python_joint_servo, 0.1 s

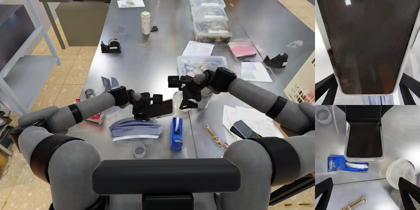R joints -52 63 -43 -130 14 44 -59, 447 -99 276, 19 39 -90, 98 -2 20, 89. L joints -51 43 -59 -109 5 37 -49, 472 45 152, 16 -40 -90, -98 3 -19, 79. Camera -82 19 851, 65 -2 -76, -1 -100 2
right.servo_j([-0.902, 1.106, -0.753, -2.263, 0.247, 0.774, -1.024])
right.gripper.move(0.089)
left.servo_j([-0.882, 0.746, -1.033, -1.896, 0.093, 0.651, -0.858])
left.gripper.move(0.079)

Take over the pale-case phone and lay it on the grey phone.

right.servo_j([-0.899, 1.098, -0.753, -2.262, 0.247, 0.770, -1.004])
right.gripper.move(0.090)
left.servo_j([-0.871, 0.735, -1.021, -1.896, 0.100, 0.647, -0.841])
left.gripper.move(0.039)
